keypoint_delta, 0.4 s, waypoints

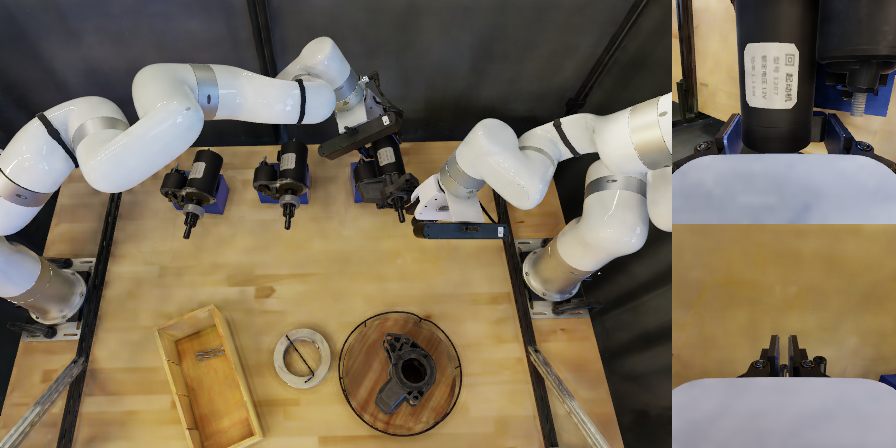R 166 898 431, -27 96 -4, -96 -27 -11, 7. L 96 903 633, 48 87 -11, -87 46 -15, 77. Camera 998, -1 90 43, 100 1 0

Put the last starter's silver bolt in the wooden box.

R387417414513499482527507495 L499500503536481506464519494
